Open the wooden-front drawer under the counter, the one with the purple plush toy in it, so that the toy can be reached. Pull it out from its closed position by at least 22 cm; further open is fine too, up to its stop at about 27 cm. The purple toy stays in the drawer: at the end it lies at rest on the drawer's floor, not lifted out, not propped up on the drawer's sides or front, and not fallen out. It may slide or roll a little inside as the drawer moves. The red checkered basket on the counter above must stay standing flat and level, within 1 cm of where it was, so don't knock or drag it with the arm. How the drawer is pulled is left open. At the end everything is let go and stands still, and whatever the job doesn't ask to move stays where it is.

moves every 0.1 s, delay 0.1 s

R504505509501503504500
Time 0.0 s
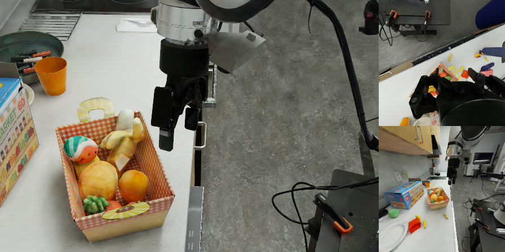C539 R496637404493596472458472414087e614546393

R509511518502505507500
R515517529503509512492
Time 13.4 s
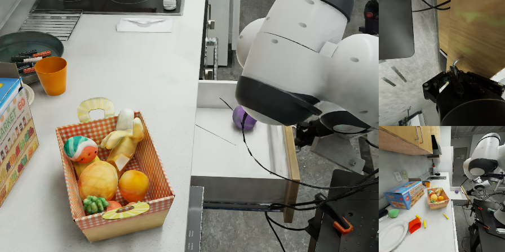C539 R570722502459578548414450507008e536593405

R506497500
R502497500
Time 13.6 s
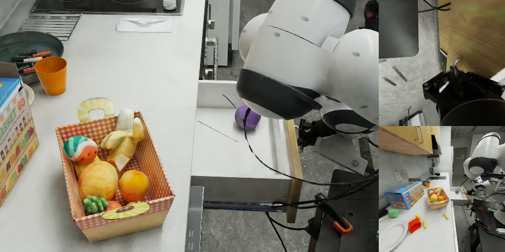C539 R572722502459577548414450506008e537592407

R498497501
R495497501
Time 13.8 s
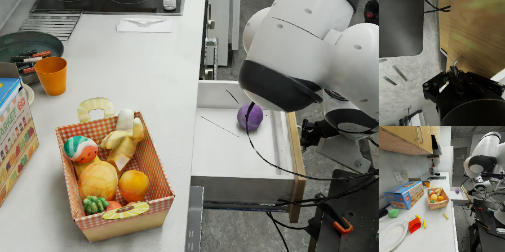C539 R573722502459577549414450506008e538590409

R494497501
R494497501
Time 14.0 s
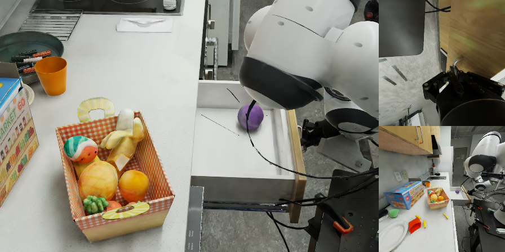C539 R574722502459577549413450506008e539590409

R494497501
R495496500501499500517
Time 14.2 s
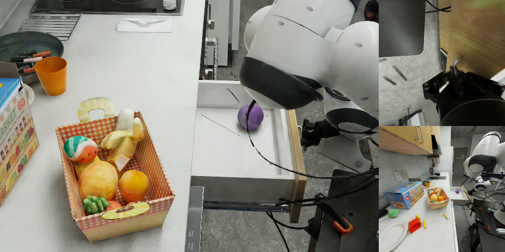C539 R574722502459577549413450506008e539590409

R496495499501500500517
R502488494501501499521
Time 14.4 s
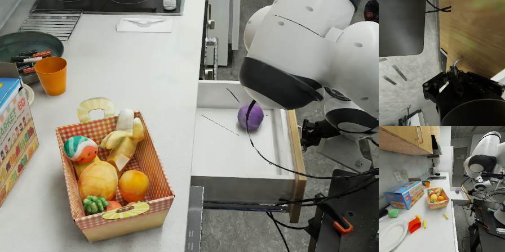C539 R573722502459577549413450505013e539590409

R509482488501503498511
R518483483502506496519
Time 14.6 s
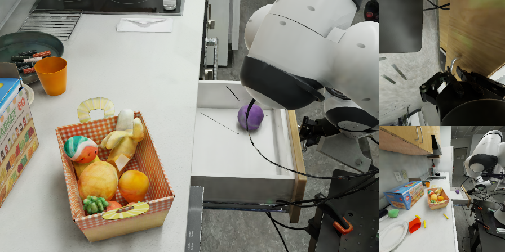C539 R574719502460577550413451505027e539589407

R522486482502507494515e507482479
R520490485502507494514e506485483
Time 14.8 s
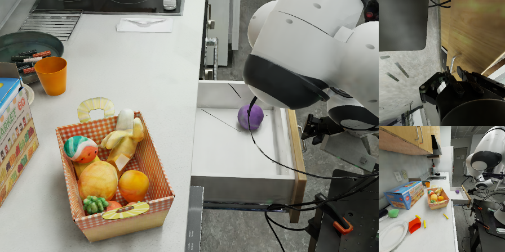C539 R577717500463577552412453507036e540586404

R517493491503507495540
R514496497504507496540
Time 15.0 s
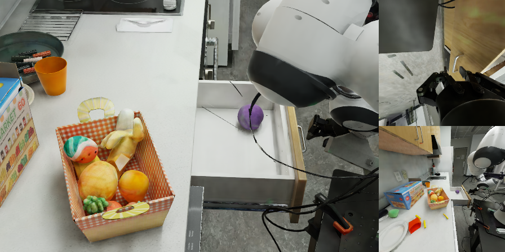C539 R581715497468578553410457510044e541583402

R513497500504507496540
R512498502504506496533
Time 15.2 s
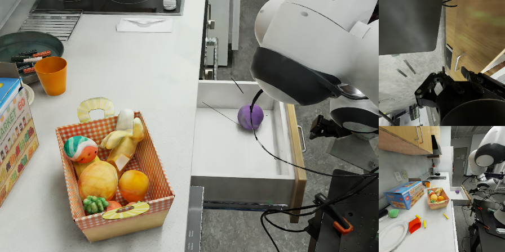C539 R583714496471578555410458513061e542582401

R510499503504505496521
R508500503504505496508
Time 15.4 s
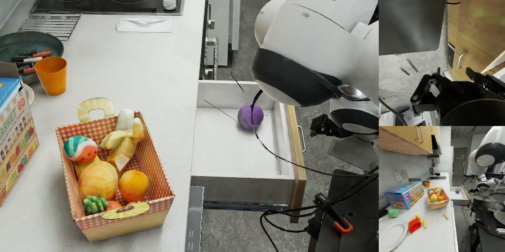C539 R585714495475578557410460515083e542582400

R508500503504505496500
R508501503503504496500e493509493
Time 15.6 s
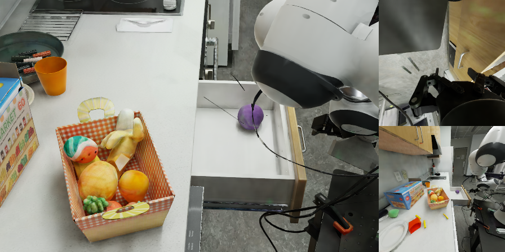C539 R587714495477578559409461517087e542582399

R505502503503503497500e493509495
R502502504502502498500
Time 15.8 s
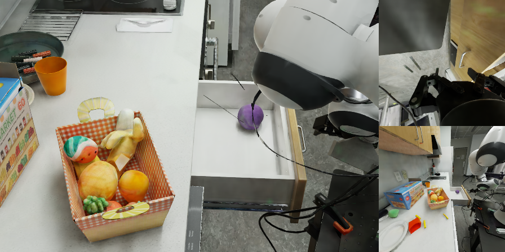C539 R588713495480578560409462518087e542582398

R500502505
R499502505
